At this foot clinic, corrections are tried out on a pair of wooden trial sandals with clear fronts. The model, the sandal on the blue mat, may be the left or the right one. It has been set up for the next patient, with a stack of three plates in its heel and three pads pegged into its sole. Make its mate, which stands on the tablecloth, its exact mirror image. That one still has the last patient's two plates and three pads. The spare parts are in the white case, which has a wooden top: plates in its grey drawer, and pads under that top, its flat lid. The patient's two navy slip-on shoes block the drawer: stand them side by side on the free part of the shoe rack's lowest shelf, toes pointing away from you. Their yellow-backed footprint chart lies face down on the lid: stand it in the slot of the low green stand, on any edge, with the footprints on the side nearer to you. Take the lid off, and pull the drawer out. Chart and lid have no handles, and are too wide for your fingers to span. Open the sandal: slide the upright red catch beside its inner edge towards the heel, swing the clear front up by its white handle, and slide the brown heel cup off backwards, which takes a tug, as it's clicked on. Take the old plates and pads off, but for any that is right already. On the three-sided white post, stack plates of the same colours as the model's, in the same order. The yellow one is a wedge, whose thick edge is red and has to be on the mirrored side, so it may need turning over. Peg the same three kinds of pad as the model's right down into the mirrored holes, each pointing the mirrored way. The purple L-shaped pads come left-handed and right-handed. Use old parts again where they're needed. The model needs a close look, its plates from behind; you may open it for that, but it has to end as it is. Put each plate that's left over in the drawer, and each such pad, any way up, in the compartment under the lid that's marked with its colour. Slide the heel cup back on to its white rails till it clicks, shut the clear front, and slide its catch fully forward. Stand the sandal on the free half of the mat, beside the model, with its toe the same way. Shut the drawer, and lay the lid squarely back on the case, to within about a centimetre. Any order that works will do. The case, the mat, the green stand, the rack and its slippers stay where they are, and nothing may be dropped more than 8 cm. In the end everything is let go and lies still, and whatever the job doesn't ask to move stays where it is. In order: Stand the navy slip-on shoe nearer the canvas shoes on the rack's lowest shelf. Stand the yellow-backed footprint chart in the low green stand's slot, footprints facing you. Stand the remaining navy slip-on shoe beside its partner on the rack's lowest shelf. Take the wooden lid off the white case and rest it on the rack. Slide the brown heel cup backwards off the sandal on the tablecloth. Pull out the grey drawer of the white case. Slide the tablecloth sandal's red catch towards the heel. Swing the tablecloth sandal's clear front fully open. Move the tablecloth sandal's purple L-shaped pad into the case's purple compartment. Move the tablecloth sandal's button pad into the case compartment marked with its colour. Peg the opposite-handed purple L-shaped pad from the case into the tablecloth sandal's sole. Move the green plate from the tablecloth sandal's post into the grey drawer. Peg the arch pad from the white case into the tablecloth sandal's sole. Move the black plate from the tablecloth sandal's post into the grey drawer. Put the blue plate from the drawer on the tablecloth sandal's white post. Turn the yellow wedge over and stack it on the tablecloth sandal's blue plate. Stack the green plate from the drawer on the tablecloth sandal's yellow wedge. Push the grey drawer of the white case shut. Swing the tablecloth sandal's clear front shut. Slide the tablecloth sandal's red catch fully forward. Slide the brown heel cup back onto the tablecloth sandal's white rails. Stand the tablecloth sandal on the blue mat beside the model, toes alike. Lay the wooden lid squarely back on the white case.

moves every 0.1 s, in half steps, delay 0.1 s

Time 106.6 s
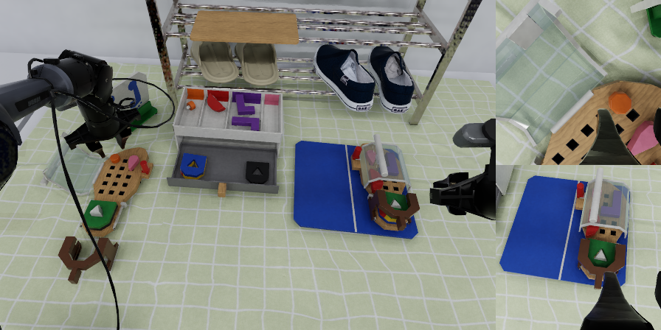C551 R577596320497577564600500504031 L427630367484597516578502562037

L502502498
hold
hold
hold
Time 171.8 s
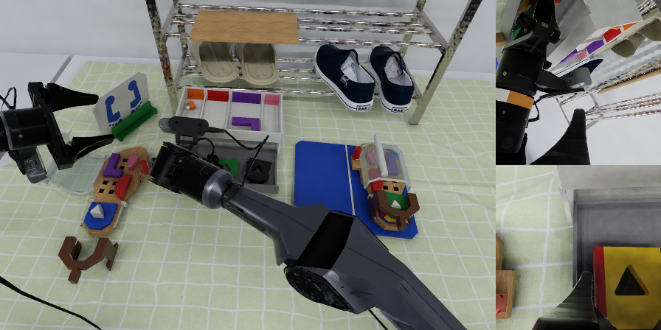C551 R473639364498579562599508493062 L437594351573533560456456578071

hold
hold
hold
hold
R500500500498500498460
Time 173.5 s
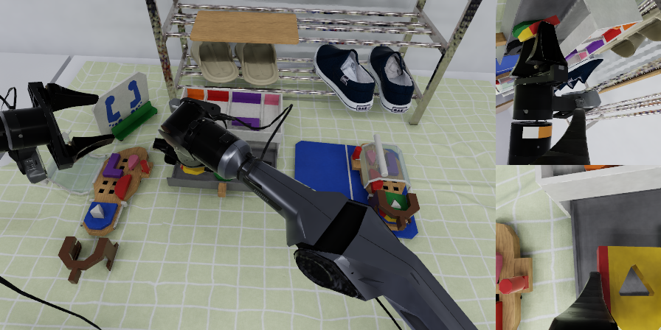C551 R475630359487591540597521485051 L437594351573533560456456578071

R493458450449512553490
R489450451451514555490
R487438455453518557490
R487430457453520557490
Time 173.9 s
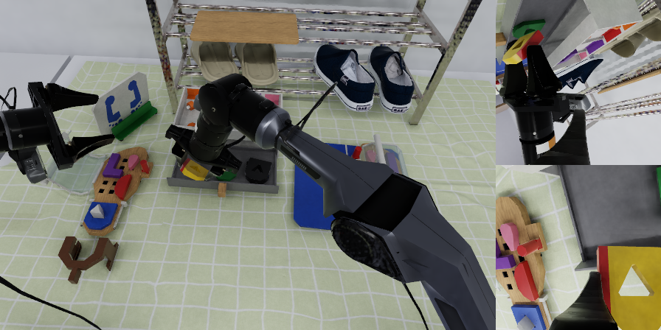C551 R477626351464593512586538466051 L437594351573533560456456578071

R490422465455524559490 L536500494500510500500
R492418470455526559490 L572500490500522498500
R495412482457528559490 L613500477500534498500
R497408490459530556490 L638500466500542498500
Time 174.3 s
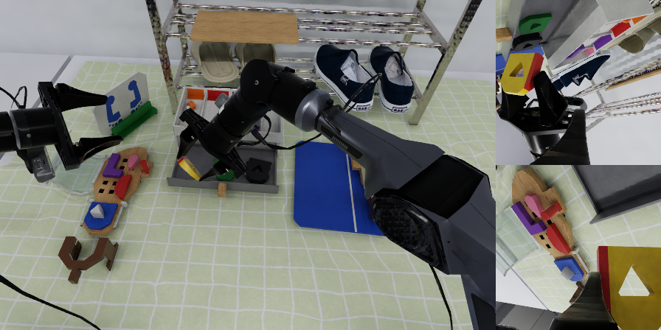C551 R477617344439579495567548443051 L443594350576533556461456581071

R504404500461534556490 L630500460500540498500
R508402508461536556490 L616500459500536498500
R513404515465536552490 L570502472498522500500
R517408521469536548490 L535502484498510500500
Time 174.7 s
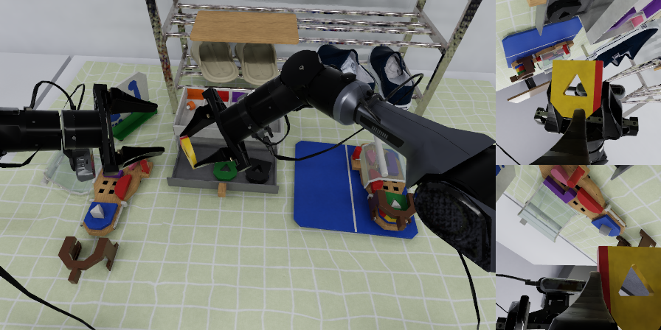C551 R478604343418556492539546420051 L462594345587532538478456587071

R511436517482524533490 L514502493
R505460510493514518490 L506502498
R498478504500506508490 L506502498
R498486502 L506502498
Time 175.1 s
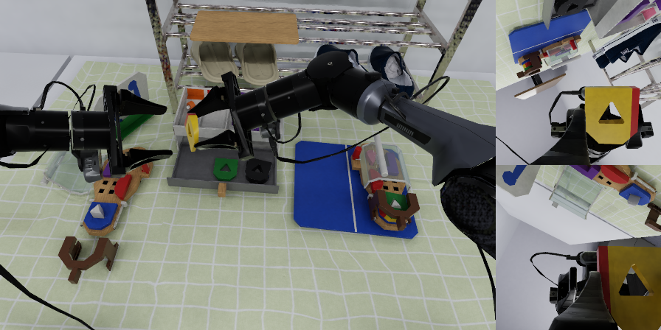C551 R480596345409541497522541412051 L465594344588532536480456588071

R498486502 L504502498
R498486502
R498488500
R498492500
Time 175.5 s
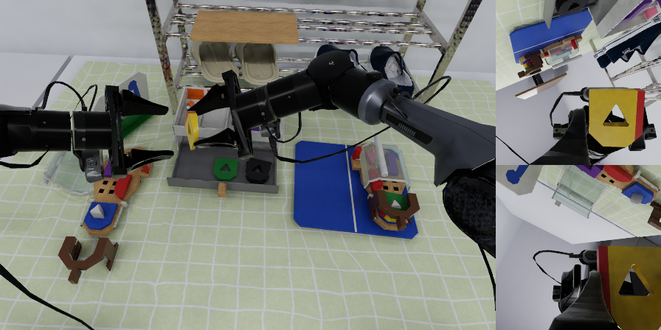C551 R479595345409541498520542412051 L465594344588532535481456588071

hold
hold
hold
L520508505500496500500
L541514514500492502500
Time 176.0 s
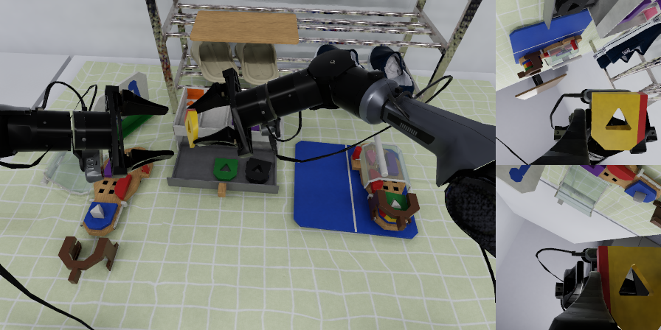C551 R479595345408540499520542412051 L465594344588533535481456588071

L545514519500492502500
L539512522
L523508517
L509508512
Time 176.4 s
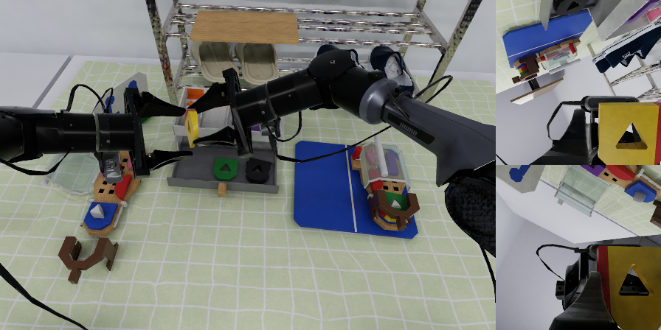C551 R479595345408540499520542412051 L472596346586534538479456587071

L500506508
L500504506
L500504506
L500504504
L500502504
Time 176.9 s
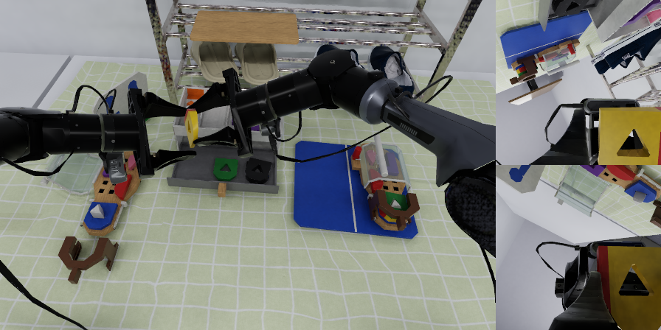C551 R479595345408540499520542412051 L473597346586534539478457587071

hold
hold
hold
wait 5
L500500500500500500460
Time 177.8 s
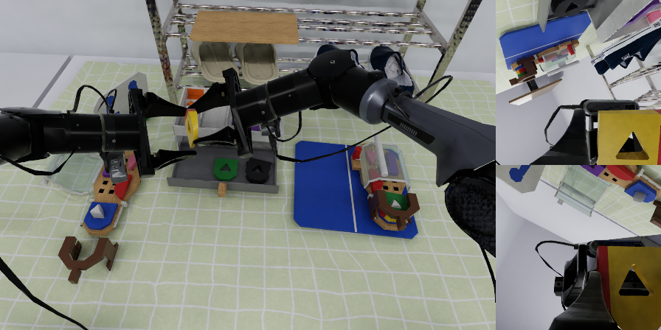C551 R479595345408540499520542412051 L473597347586534539478456587071

L500500500500500500460
L500500500500500500460
L500500498500502500460
L500500500500500500460
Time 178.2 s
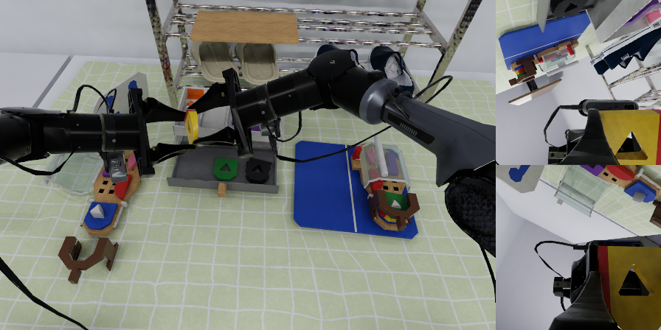C551 R479595345408540499520542412051 L473597347586534539478456587051

L500500500500500500460
hold
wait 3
R500500500500500500515
R500500500500500500515
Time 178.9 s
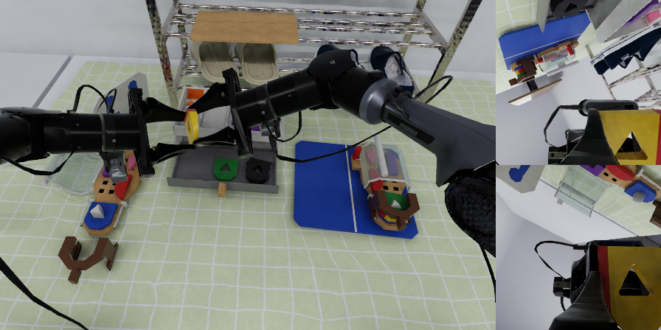C551 R479595345408540499520542412052 L473597347586534539478456587051

R500500500500500500512
hold
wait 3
R528490500
R554480501502500498500
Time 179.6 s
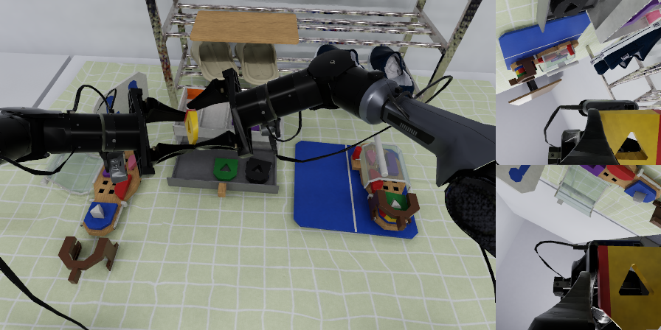C551 R480594345408540499520543412065 L473597347586534539478456587051

R590482499519500485500
R614494495537498474500
R626510489550496459500 L481502487502504506490
R629520486555494453500 L461502476507508514490
